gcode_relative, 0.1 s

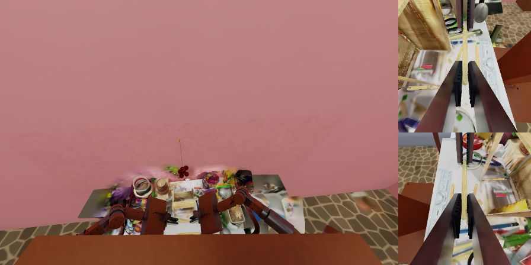R 279 26 87, -5 68 -74, 100 8 0, 7. L 273 117 82, 5 -74 -67, -100 -7 0, 7. Base. Camera 55 1 871, 75 -1 -66, -1 -100 1

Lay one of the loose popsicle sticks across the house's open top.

T1 G91 G1 X0.9 Y0.2 Z5.8 A0.0 B0.0 C0.0 S2.9
T2 G91 G1 X0.8 Y0.1 Z6.0 A0.0 B0.0 C0.0 S2.3
